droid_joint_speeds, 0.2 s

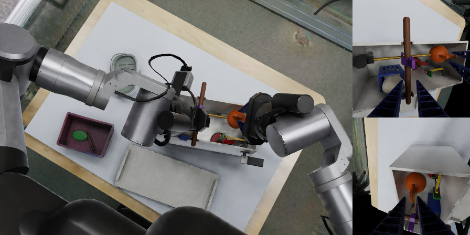R joints -54 -30 52 -83 -57 67 31, 403 -3 165, 15 30 -94, -91 -33 -25, 24. L joints -56 57 -78 -118 41 55 -18, 331 91 170, 31 -25 -92, 32 -88 35, 28. Camera 149 44 1125, 17 10 -98, 50 -86 0

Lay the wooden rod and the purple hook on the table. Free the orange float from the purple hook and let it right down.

[0.00, 0.06, 0.02, 0.12, 0.01, -0.06, -0.05, 0.77, 0.02, -0.07, -0.02, 0.11, -0.03, -0.05, 0.02, 0.73]
